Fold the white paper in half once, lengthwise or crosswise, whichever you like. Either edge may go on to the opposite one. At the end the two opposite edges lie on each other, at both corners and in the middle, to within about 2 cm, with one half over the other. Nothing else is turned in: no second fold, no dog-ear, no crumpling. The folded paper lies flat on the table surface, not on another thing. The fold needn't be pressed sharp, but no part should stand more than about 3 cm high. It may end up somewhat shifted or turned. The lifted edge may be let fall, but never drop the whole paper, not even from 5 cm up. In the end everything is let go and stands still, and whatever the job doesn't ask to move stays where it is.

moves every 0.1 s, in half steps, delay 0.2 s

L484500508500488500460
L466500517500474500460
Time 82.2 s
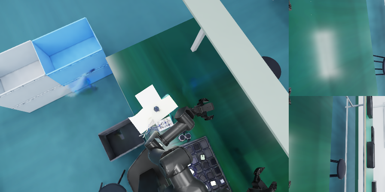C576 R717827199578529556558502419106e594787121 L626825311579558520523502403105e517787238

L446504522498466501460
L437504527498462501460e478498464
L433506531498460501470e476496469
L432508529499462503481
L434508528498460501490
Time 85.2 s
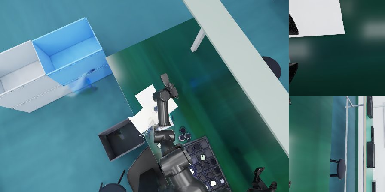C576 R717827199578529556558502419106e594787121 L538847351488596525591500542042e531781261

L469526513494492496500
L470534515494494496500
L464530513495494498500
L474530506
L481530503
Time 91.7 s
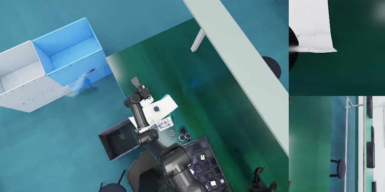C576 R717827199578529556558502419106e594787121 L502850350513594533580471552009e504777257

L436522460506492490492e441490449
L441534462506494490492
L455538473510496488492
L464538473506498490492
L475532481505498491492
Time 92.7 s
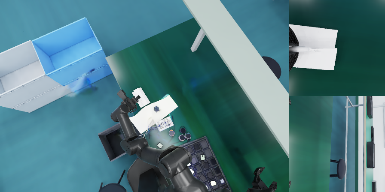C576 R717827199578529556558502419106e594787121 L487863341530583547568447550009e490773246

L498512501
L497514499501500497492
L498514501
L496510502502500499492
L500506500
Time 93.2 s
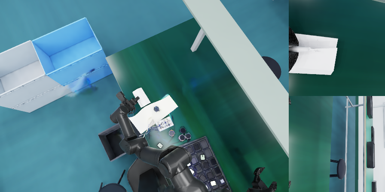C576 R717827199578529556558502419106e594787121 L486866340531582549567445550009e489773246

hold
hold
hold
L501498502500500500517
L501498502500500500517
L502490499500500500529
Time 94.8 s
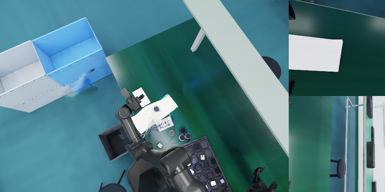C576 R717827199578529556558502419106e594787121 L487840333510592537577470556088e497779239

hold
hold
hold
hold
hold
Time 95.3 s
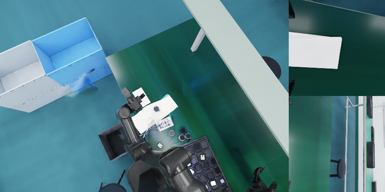C576 R717827199578529556558502419106e594787121 L487841332509593536578471556089e496779238

hold
hold
hold
hold
hold
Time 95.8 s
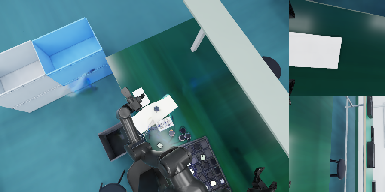C576 R717827199578529556558502419106e594787121 L487841332509593536578471556089e496779238

hold
hold
hold
hold
hold
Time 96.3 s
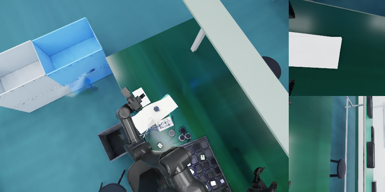C576 R717827199578529556558502419106e594787121 L487841332509593536578471556089e496779238

done
